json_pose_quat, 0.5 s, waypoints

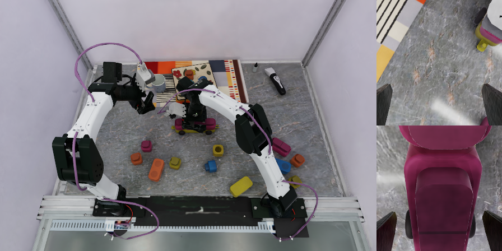R 350 -10 46, -1 16 -99, 100 0 -1, 74. L 384 197 178, 43 -65 -63, -84 -55 0, 75. Camera -167 8 951, 49 3 -87, 1 -100 -3
{"right": {"position": [0.350, -0.010, 0.046], "rotation": [0.060, -0.704, -0.706, -0.052], "gripper": 0.074}, "left": {"position": [0.384, 0.197, 0.178], "rotation": [0.205, 0.793, -0.429, 0.380], "gripper": 0.075}}

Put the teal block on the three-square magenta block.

{"right": {"position": [0.355, -0.026, 0.139], "rotation": [0.104, -0.726, -0.657, -0.174]}, "left": {"position": [0.518, 0.113, 0.151], "rotation": [0.097, 0.891, -0.238, 0.374]}}
